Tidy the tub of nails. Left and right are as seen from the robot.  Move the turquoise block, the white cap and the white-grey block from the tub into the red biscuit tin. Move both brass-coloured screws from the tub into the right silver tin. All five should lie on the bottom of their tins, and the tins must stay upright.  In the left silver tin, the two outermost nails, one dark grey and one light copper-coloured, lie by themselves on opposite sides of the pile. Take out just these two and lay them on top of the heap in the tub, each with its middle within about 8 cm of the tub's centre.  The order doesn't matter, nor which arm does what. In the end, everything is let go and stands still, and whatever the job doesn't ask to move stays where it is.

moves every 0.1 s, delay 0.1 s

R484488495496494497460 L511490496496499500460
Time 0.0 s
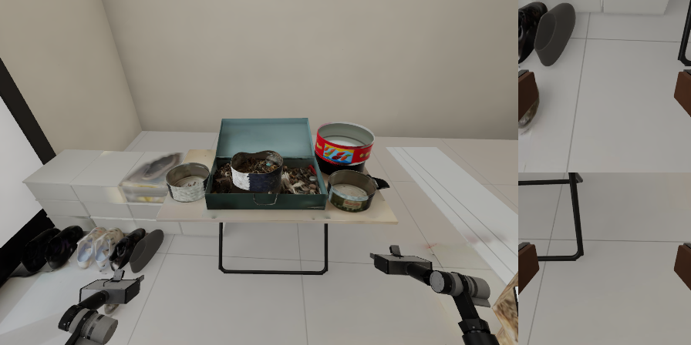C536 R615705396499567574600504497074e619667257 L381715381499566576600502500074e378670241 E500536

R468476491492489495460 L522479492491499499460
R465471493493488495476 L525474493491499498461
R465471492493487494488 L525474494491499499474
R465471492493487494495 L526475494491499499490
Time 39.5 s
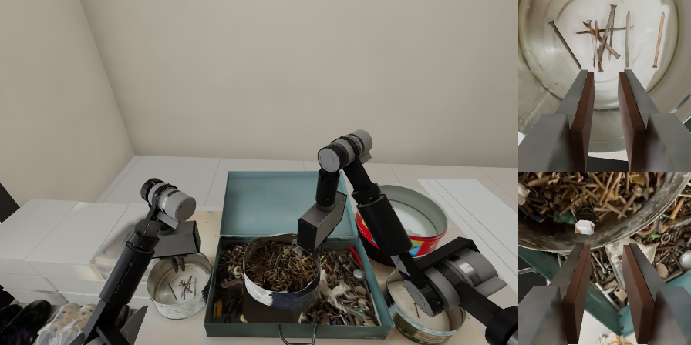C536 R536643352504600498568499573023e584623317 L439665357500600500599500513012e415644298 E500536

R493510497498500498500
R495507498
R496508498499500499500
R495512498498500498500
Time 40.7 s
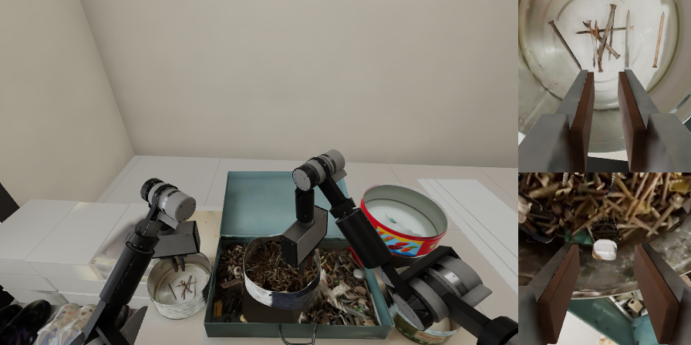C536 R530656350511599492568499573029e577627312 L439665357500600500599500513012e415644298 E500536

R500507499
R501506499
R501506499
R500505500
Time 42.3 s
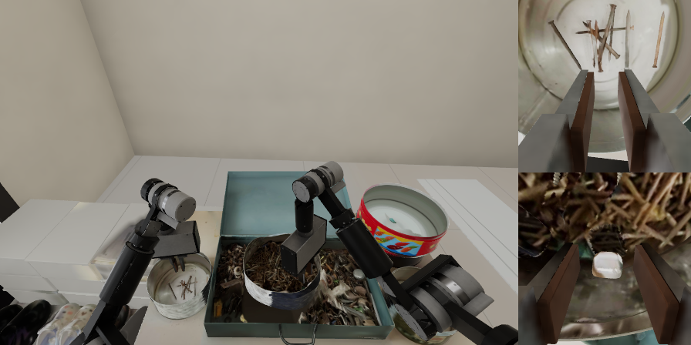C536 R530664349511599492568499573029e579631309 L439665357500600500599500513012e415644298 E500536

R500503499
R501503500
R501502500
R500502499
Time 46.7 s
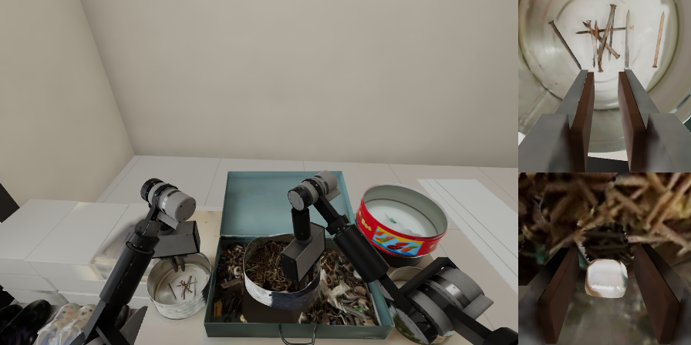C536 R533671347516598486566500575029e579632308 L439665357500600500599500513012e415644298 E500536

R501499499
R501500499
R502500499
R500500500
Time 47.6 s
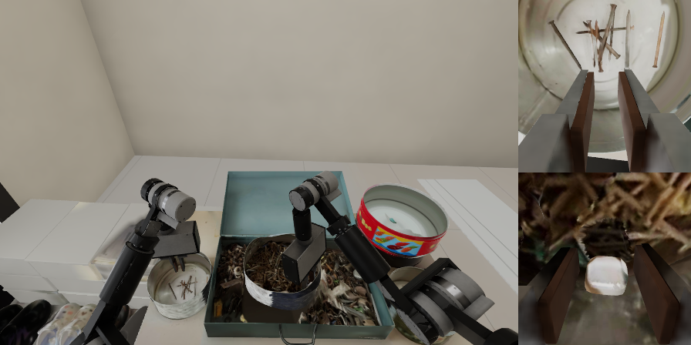C536 R533671347516598486566500575029e579632308 L439665357500600500599500513012e415644298 E500536

hold
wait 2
R500500500500500500495
R500500500500500500495
R500500500500500500492
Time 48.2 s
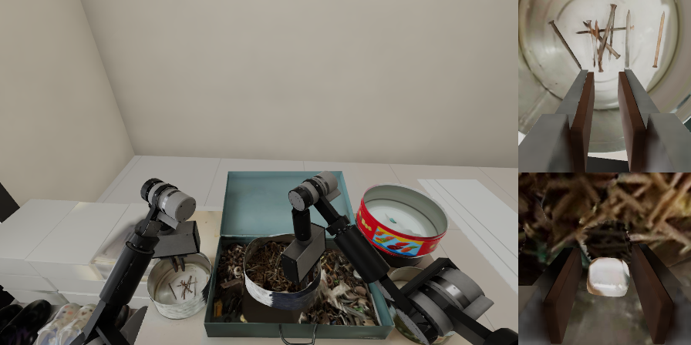C536 R533671347516598486566500575026e579632308 L439665357500600500599500513012e415644298 E500536

R500500500500500500492
R500500500500500500492
R500500500500500500492
R500500500500500500492
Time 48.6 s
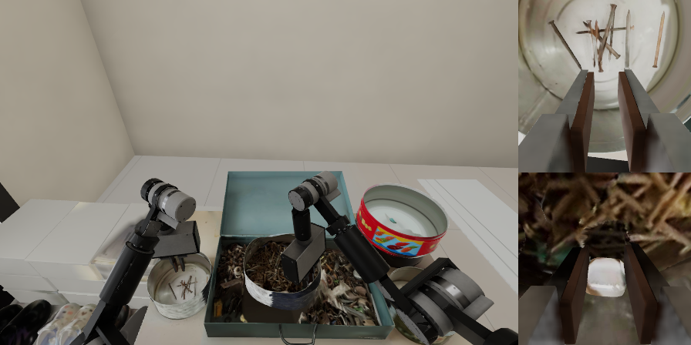C536 R533671347516598486566500575018e579632308 L439665357500600500599500513012e415644298 E500536

R500500500500500500495
R500500500500500500506
hold
hold
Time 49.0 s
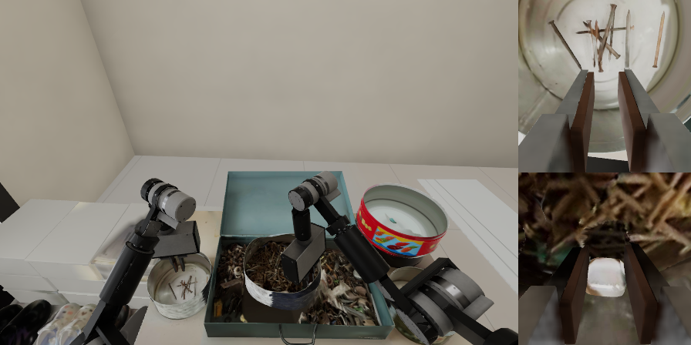C536 R533671347516598486566500575018e579632308 L439665357500600500599500513012e415644298 E500536

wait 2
R499494501
R499488502
R498476504
R496466505
R504462510501504501500
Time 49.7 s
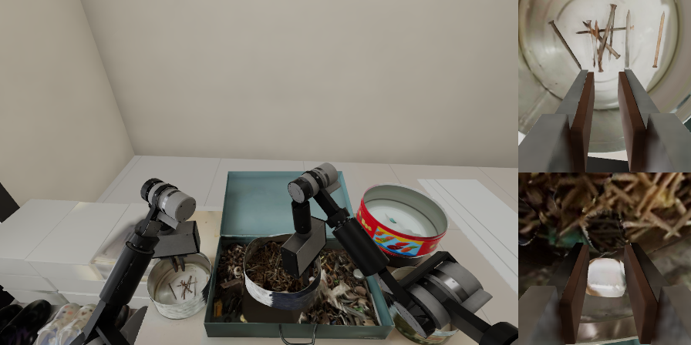C536 R533664348516598486566500575018e578628311 L439665357500600500599500513012e415644298 E500536

R513459513502508501500
R519461515503510501500
R522463516504511501500
R523463515503511501500
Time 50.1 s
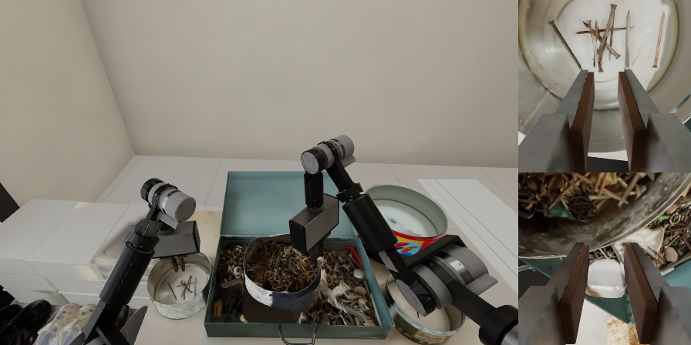C536 R539647353513598487575499566018e580621317 L439665357500600500599500513012e415644298 E500536

R523464515503511502500
R513480509502506501500
R503495503
hold
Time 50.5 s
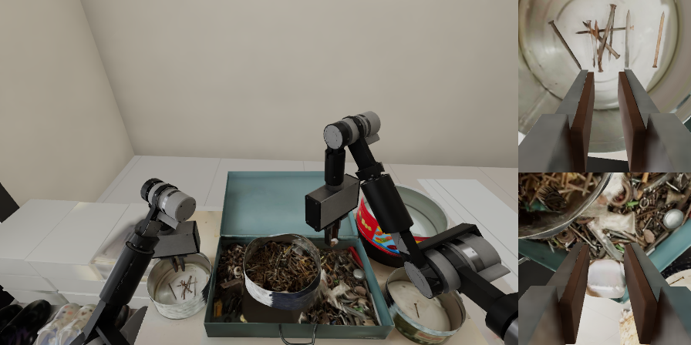C536 R546635358510599489583498556018e584615322 L439665357500600500599500513012e415644298 E500536

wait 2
R510501513501505501500e507499502
R541504547504517504500e525497507
R582507578507531506500e545494511
R619510586509538505500e558492511
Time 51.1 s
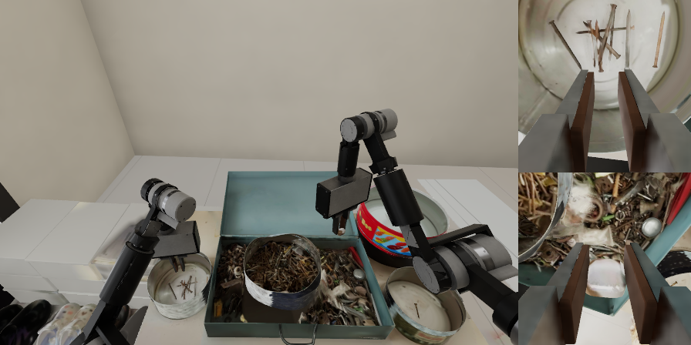C536 R559637373505600492592499539018e592614323 L439665357500600500599500513012e415644298 E500536

R638511573508538503500e561490507
R627511548506531501500e553490504
R582507523503518500500e533493501
R531502507501506500500e512497500
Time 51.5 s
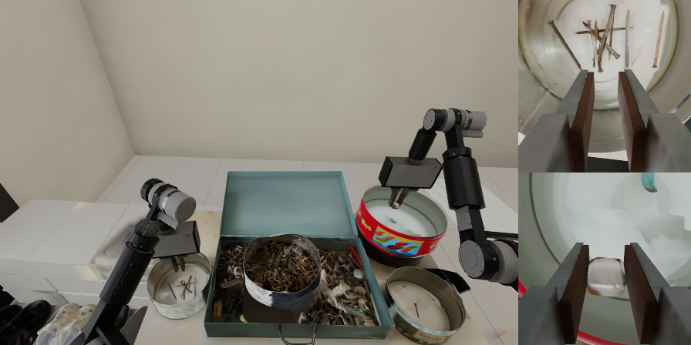C536 R612642399500600503600500490018e614611326 L440665357500600500599500513012e415644298 E500536

R504500501
hold
hold
hold
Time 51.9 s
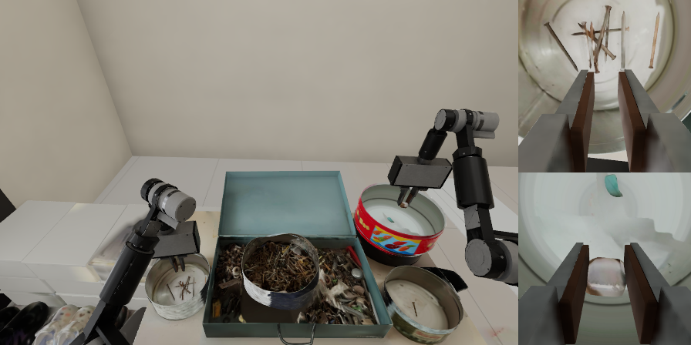C536 R617642400501600504599500487018e616612325 L439665357500600500599500513012e415644298 E500536

R501527499499500501500e496512494
R504580494497500501500e490536480
R503589488496500500500e489539477
R500543490e494518488
R500507497
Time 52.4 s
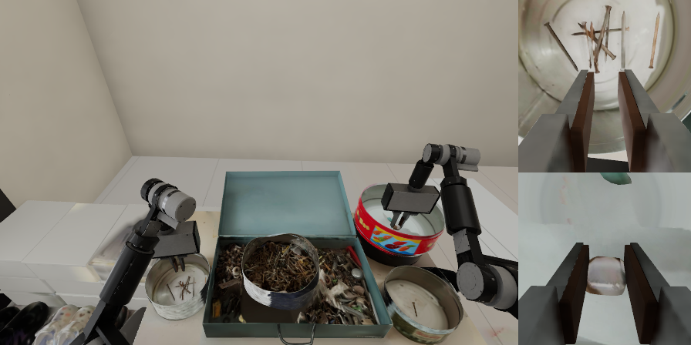C536 R618668398500600500599500487018e613622319 L439665357500600500599500513012e415644298 E500536

hold
hold
hold
R499499501500500500514
R499499502500500500509
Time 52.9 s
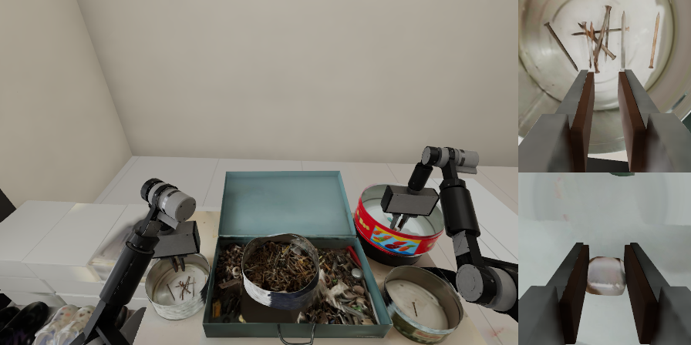C536 R618669398500600500599500487023e613622319 L439665357500600500599500513012e415644298 E500536

R499493501
R500488500
R499476500500501500516
R499465500500501500516
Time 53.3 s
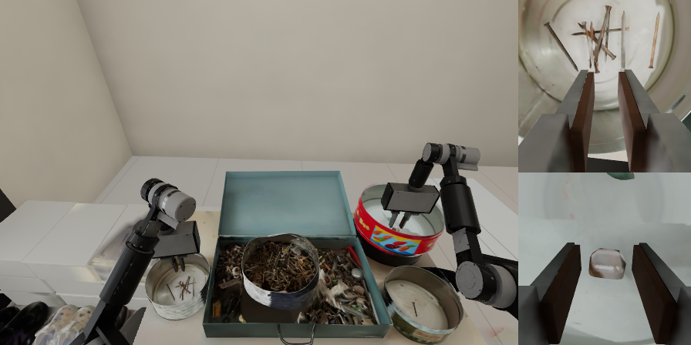C536 R618665398500600500599500487033e612621320 L439665357500600500599500513012e415644298 E500536

R489462495499497500500
R480462490498494500500
R473466487498493500500
R468470484498492501500
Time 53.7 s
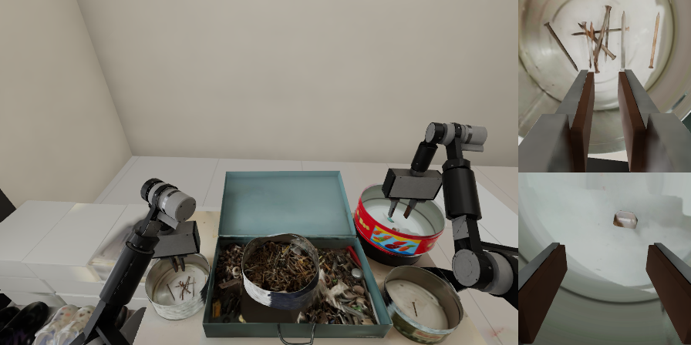C536 R612649394500600497600500493043e610615323 L439665357500600500599500513012e415644298 E500536

R468472484497491501500
R469473484497491500500
R482485491499495500500e486495502
R496497499
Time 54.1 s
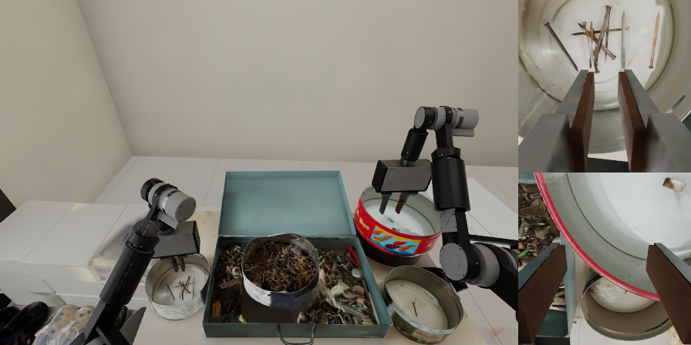C536 R599638388500600493600501505043e603612325 L439665357500600500599500513012e415644298 E500536

hold
hold
hold
R493501499e497501499
R473505495e489505497
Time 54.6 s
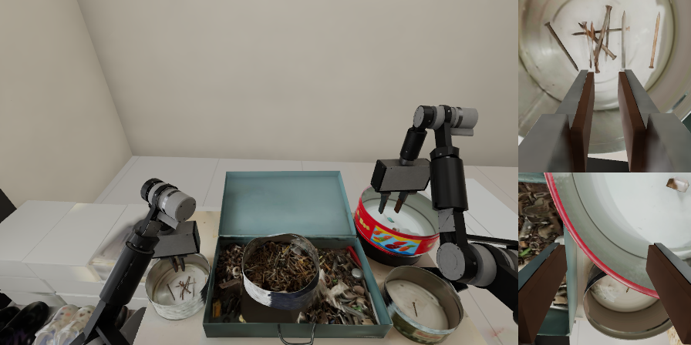C536 R597638387499600493600501505043e601613325 L439665357500600500599500513012e415644298 E500536

R448510489500498500500e478510493
R427514480500495500500e470513489
R412516469499495500500e464515486
R405518458498495500500e460515482
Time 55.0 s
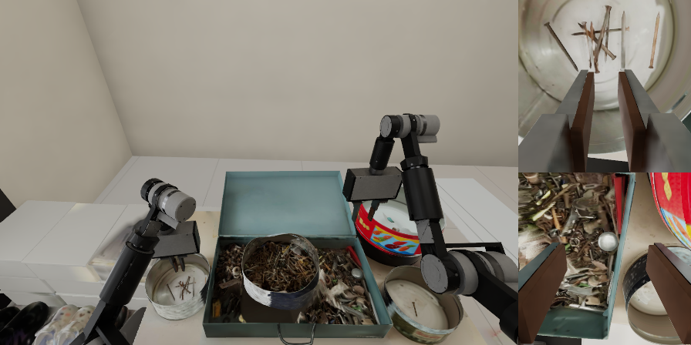C536 R571642381499600493600501509043e591617321 L439665357500600500599500513012e415644298 E500536

R404517448498493500500e459515479
R410515440497493501500e462514478
R421513438497494501500e465512478
R436510442497494500500e470509480
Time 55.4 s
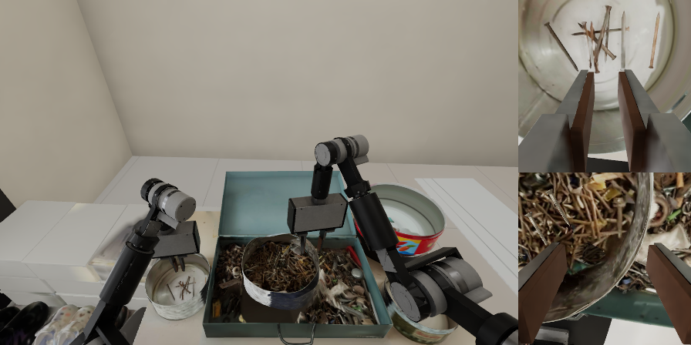C536 R530649358499599489598503518043e574623313 L439665357500600500599500513012e415644298 E500536

R454506454498495500500e478506485
R475503472e488503491
R492501490e496501496
hold
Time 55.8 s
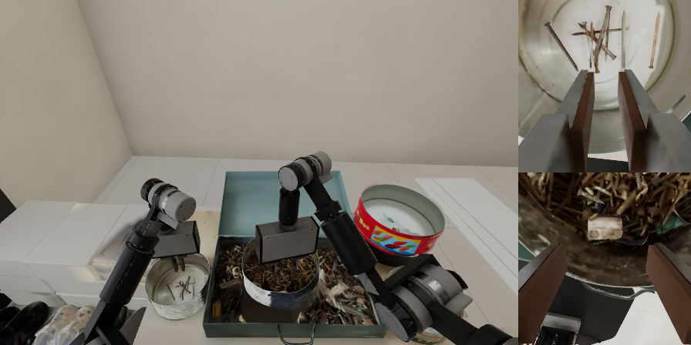C536 R514652342500599487597504523043e566626307 L439665357500600500599500513012e415644298 E500536

hold
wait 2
R500516499498502499500e505504499
R500546497495508499500e514515496
R502550496495509498500e516517494
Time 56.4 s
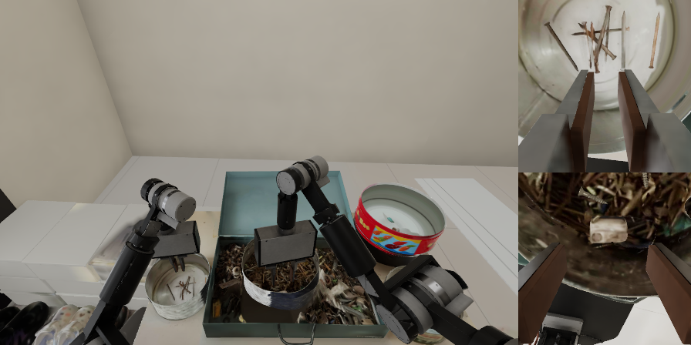C536 R513658341499599484598504520043e567627307 L439665357500600500599500513012e415644298 E500536

R503524497497504498500e508507498
R501504499
hold
hold
